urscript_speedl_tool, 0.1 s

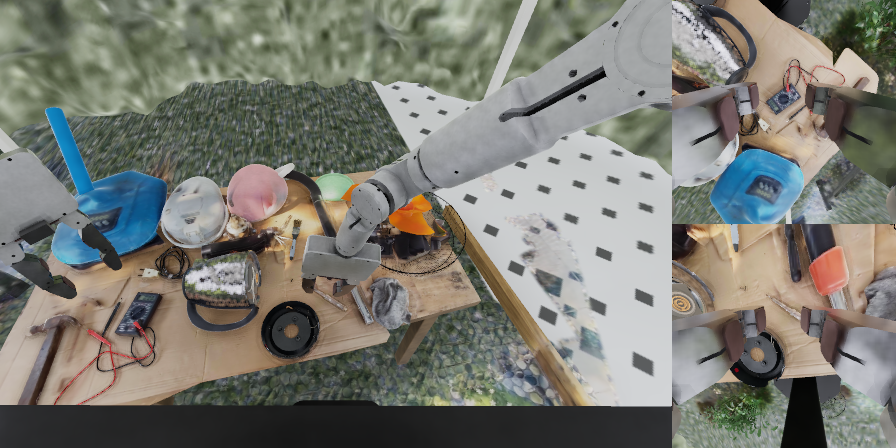R -36 748 390, -19 96 18, 98 21 -7, 65. L -547 576 330, 16 98 -14, -69 1 -72, 83. Base. Head 0 50. Camera 1522, 0 77 64, 100 0 0

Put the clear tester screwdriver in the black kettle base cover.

speedl(in_tool([-0.036, 0.055, -0.034, -0.26, -0.37, -1.72]), a=5) # right
rq_move(100) # right
speedl(in_tool([0.000, 0.000, 0.000, 0.00, 0.00, 0.00]), a=5) # left
rq_move(49) # left
set_base([0.000, 0.000, 0.00])
set_head([0.00, 0.00])
